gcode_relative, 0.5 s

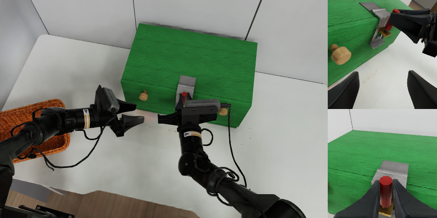R 409 -31 230, 94 25 -23, 26 -97 0, 15. L 341 102 212, 43 -83 -36, -73 -55 40, 59. Camera 12 -48 990, 42 8 -91, 20 -98 0

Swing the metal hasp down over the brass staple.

T1 G91 G1 X0.0 Y0.1 Z-5.3 A0.0 B0.0 C0.0 S0.0
T2 G91 G1 X0.0 Y0.0 Z0.0 A0.0 B0.0 C0.0 S59.7
